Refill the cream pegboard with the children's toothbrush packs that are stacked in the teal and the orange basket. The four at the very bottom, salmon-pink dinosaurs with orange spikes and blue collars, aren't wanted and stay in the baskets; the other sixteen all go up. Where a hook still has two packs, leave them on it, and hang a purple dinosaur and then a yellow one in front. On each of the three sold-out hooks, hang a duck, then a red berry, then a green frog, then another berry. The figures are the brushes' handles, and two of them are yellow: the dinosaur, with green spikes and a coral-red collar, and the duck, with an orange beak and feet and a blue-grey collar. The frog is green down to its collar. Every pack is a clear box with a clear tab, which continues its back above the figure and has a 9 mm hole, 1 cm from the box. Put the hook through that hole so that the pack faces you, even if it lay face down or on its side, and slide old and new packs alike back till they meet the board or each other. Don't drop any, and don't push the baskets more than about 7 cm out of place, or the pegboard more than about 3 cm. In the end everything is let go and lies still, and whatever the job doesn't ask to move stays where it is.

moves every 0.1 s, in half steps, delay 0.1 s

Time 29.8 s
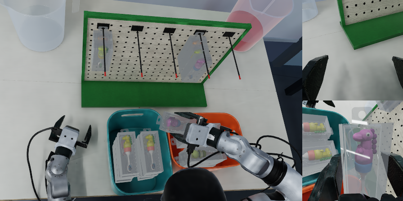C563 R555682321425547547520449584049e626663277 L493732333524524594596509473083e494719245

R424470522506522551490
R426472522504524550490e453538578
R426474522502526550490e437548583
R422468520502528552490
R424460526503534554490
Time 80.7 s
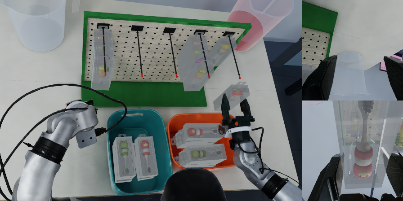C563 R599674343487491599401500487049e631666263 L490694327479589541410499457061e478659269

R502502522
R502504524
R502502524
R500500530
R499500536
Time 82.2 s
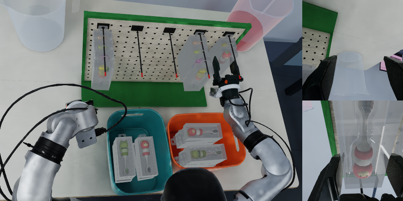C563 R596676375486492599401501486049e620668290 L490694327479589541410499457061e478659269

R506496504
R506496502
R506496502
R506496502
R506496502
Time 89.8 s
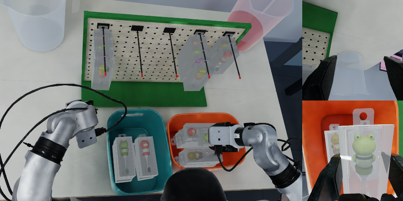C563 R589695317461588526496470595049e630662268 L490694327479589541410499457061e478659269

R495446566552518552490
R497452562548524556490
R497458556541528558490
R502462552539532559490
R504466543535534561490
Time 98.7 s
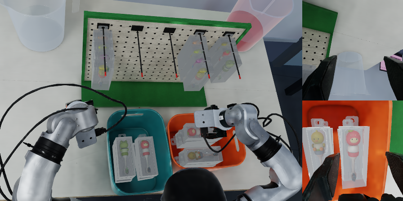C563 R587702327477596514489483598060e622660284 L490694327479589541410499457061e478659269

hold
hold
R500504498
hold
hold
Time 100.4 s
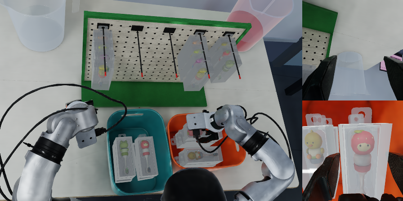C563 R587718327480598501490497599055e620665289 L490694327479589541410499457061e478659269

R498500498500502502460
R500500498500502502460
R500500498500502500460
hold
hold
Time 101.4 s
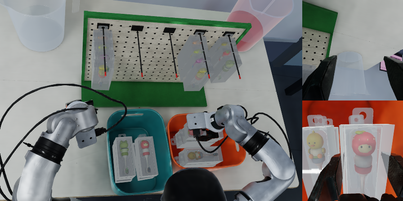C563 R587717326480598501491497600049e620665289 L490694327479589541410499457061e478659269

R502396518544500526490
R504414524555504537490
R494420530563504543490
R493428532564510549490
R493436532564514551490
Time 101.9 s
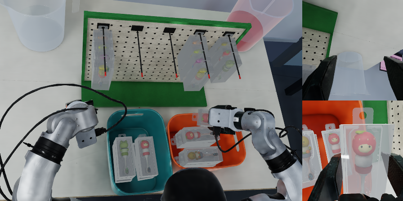C563 R590694331461584538503460592049e628662274 L490694327479589541410499457061e478659269

R494444528558520555490
R494448526553524559490
R496458522545528562490
R501462518541532566490
R505466514535536567490
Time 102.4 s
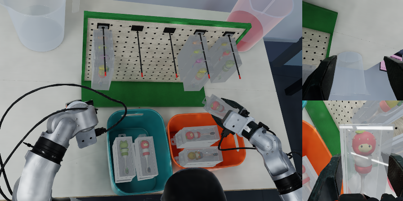C563 R591684337447540575543436564049e631665260 L490694327479589541410499457061e478659269

R509468509530538569490
R516470503524540570490
R520470498520540572490
R527472494516540574490
R531474493514538575490
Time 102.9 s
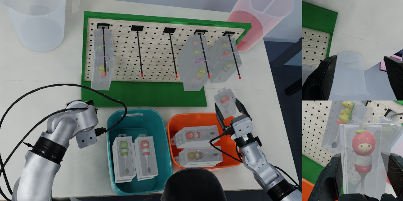C563 R595677338464498593585459532049e631666257 L490694327479589541410499457061e478659269

R530478497510532569490
R530482500507528563490
R521490518505518541490
R509496531502510522490
R506498527501506508490
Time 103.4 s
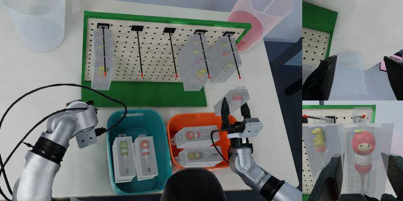C563 R599673340488482598599498512049e631666263 L490694327479589541410499457061e478659269

R509496513502504504490
R504496502
R500496500
R498496500
hold
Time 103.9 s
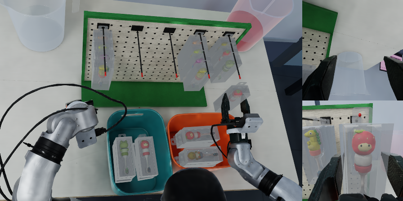C563 R600673342491482598600500509049e631666266 L490694327479589541410499457061e478659269

hold
hold
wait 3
R498500506
R497500512
R499500518
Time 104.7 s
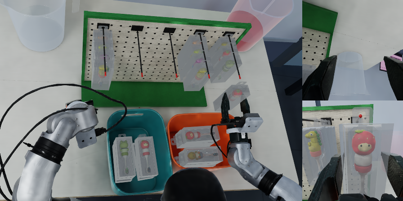C563 R599673343490481598600500510049e631666267 L490694327479589541410499457061e478659269

R500498522
R500496524
R500496524
R501496530
R499496536
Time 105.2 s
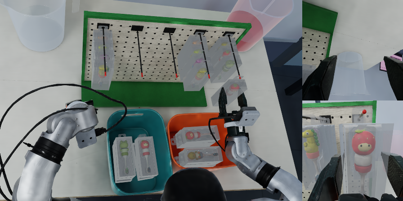C563 R598674348490482598599500510049e630666272 L490694327479589541410499457061e478659269

R500494550496506498490
R499494562492508497490
R500494552492508497490
R501494536
R505494516
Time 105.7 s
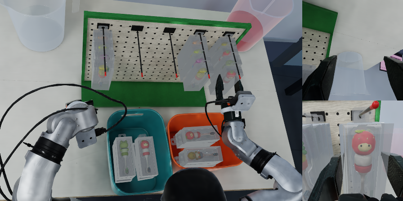C563 R597674358492486599600499508049e627666279 L490694327479589541410499457061e478659269

R503492508
R504492502
R504492502
R502492502
R504492502
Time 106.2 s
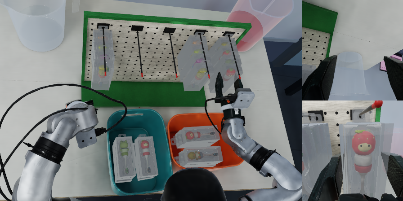C563 R597674359493487599600499507049e626666280 L490694327479589541410499457061e478659269

R502494500
R502496500
hold
hold
R502498500502500500520
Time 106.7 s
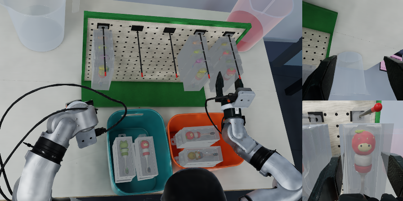C563 R597674359493486599600499507049e626666280 L490694327479589541410499457061e478659269

R502498500502500500520
R500498500502500500517
hold
hold
R496502500
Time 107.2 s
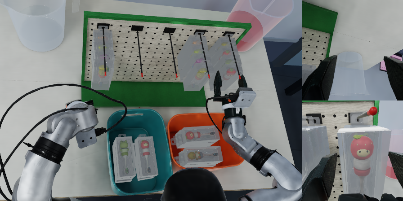C563 R598673360494485599600499506067e626666280 L490694327479589541410499457061e478659269

R496504500
R501506468494498500500
R503506438490500499500
R500518422479496488500
R486530423468488479500
R479544442463476459500
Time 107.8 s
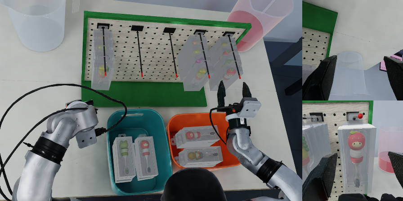C563 R600673350494491599600497506067e629665271 L490694327479589541410499457061e478659269

R469554457462466447500
R471562467463458439500
R477556464465458439500
R481554462465456441500
R487552461465458443500
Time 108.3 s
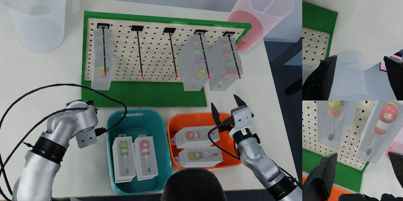C563 R594682340469522593586466537067e631666259 L490694327479589541410499457061e478659269

R492550455464456445500
R494548451464456447500
R496546448462458449492
R497546446460458451492
R497542442456460452495
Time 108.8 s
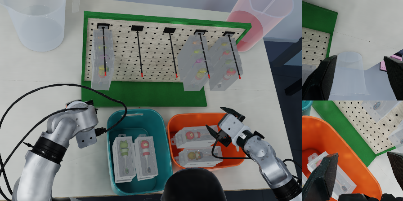C563 R591692329456559567549453573062e631665259 L490694327479589541410499457061e478659269

R499538440454460452500
R501534438452462454500
R505532438452466454500
R505530438450470456500
R505528438448472455500
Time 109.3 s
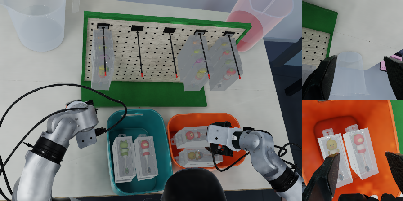C563 R589699315466590526507474596060e630663268 L490694327479589541410499457061e478659269

R507518460464484473500
R509508483483496487500
R508502497494504498500
R504504498
R504502498
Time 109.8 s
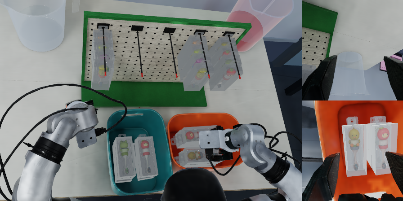C563 R589701309479598506493492599060e627661275 L490694327479589541410499457061e478659269

R502502498
hold
hold
hold
hold
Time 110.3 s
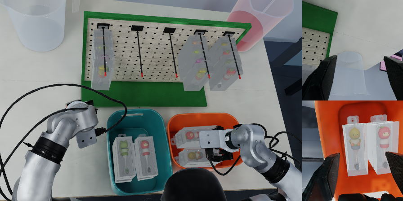C563 R589702309480598506495493600060e627661275 L490694327479589541410499457061e478659269

R500534500490494499500
R498568498480490498500
R498592498478490498500
R498594500482494501500
R500582500490498501500
R498570500
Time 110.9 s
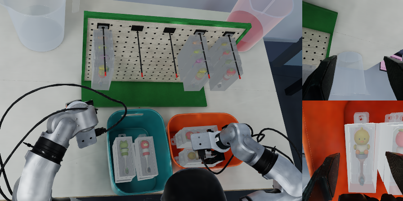C563 R590717309481598492490506599060e626664279 L490694327479589541410499457061e478659269

R498550500
R498536500
R498518500502498502460
R498506500502498500460
R496502500500500500460
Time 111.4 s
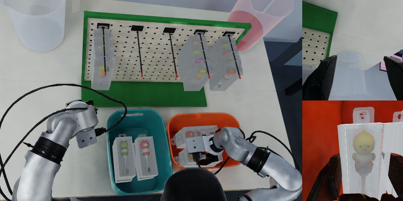C563 R590727309481598491490507599051e626667282 L490694327479589541410499457060e478659269

R498502498500500500460
R498500498500500502460
hold
hold
hold
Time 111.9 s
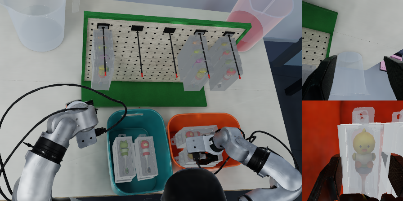C563 R590727309481598491490507599049e626666281 L490694327479589541410499457060e478659269

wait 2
R498454498504500500490
R498406500508500501490
R498374502512500501490
R498372500510500503490
R483390513525502516490
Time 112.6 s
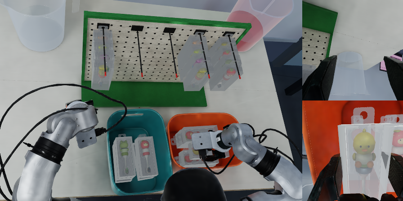C563 R589711309480598497489501599049e627663277 L490694327479589541410499457060e478659269

R469402534542504532490
R454418542552508545490
R444422548558508551490
R442432545556512555490
R442438545551514556490
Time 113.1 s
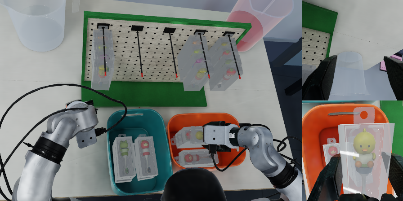C563 R582692317456585530500467594049e629662270 L490694327479589541410499457060e478659269

R444452542543518558490
R447458538539520557490
R451466534531524559490
R453468530527524558490
R455472528523526560490
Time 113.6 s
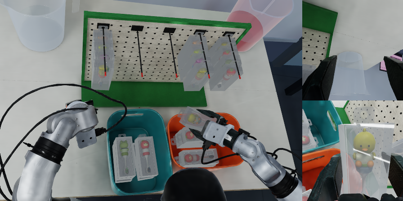C563 R571683325436547561533445577049e630664265 L490694327479589541410499457060e478659269

R460472527519528560490
R460472521515526559490
R466472519513528559490
R469472515509528557490
R473472514507530557490
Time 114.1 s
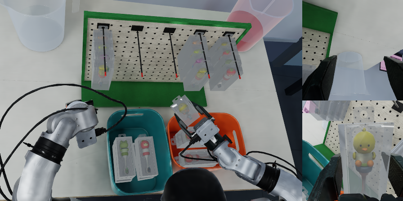C563 R562679330438510578569458560049e628665273 L490694327479589541410499457060e478659269

R477470512505530559490e467540586
R481472510505532559490e455552589
R481460510509530555490
R483452515512528549490
R496472530507528531490
